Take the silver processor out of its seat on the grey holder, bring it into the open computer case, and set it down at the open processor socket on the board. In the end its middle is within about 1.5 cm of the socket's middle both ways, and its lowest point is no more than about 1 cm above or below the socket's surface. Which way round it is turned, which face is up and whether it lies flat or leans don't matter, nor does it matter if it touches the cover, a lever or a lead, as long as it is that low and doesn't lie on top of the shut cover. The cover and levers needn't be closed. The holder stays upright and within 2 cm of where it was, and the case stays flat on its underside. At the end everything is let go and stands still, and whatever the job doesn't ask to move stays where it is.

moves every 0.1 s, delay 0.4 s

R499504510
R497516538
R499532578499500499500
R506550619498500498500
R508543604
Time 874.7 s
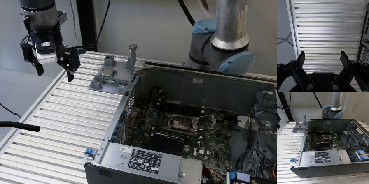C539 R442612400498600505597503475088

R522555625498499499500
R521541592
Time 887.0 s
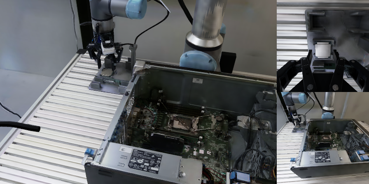C539 R468652473500600500597500476055

R500504500
R500504500
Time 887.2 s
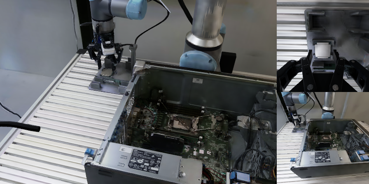C539 R468653473500600500597500476055

R500504500
R500504500
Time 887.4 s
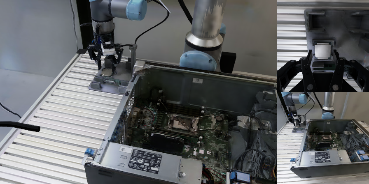C539 R468653473500600500597500476055

R501505500
R501505500
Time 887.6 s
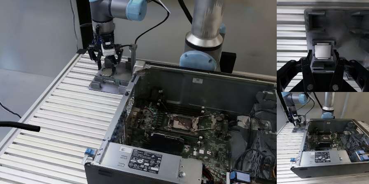C539 R468654473500600500597500476055

R501505500
R500505500
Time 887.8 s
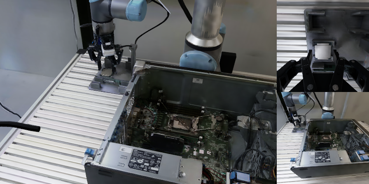C539 R468654473500600500597500476055

R500505500
R500504500
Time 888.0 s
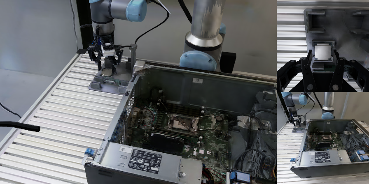C539 R468654473500600500597500476055

R500504500
R500504500
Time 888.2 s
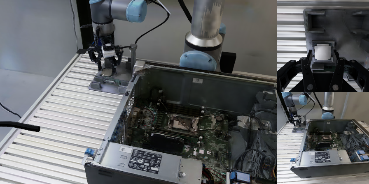C539 R468655473500600500597500476055

R500504500
R501504500
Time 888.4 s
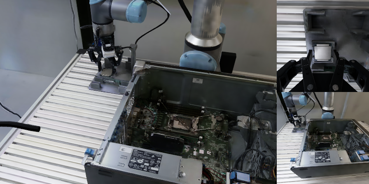C539 R468656473500600500597500476055

R501505500
R501505500
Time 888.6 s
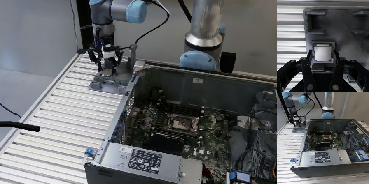C539 R468656473500600500597500476055

R500505500
R500504500
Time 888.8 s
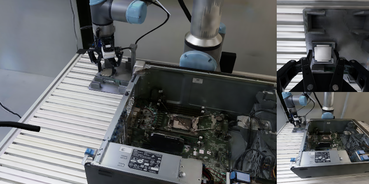C539 R468656473500600500597500476055

R500504500
R500504500
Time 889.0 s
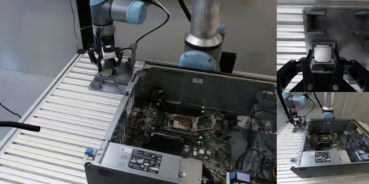C539 R468657473500600500597500476055

R500503500
R500503500
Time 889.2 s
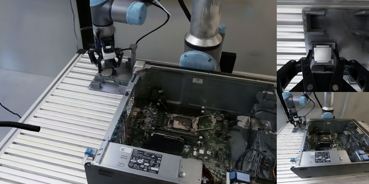C539 R468657473500600500597500476055

R500503500
R501502500
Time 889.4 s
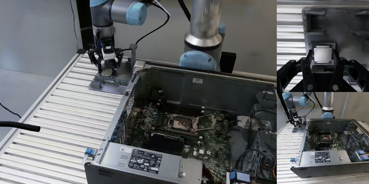C539 R468658473500600500597500476055

R501502499
R501502499
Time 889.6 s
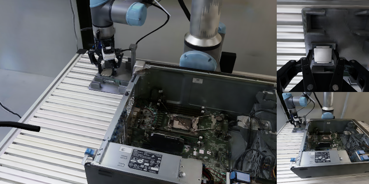C539 R468658473500600500597500476055

R500502500
R500502500
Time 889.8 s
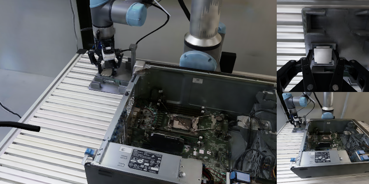C539 R468658473500600500597500476055

R500502500
R500502500
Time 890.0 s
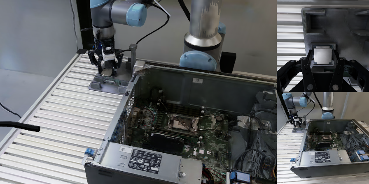C539 R468659473500600500597500476055

R500502500
R501502500
R501502500
R501502499
R500500500
hold
R500499500
R501498500
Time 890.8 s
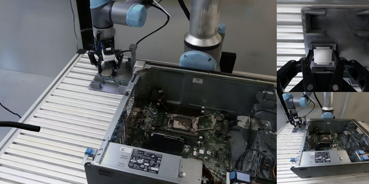C539 R468659473500600500597500476055

R501497500
R500497500
R500498500
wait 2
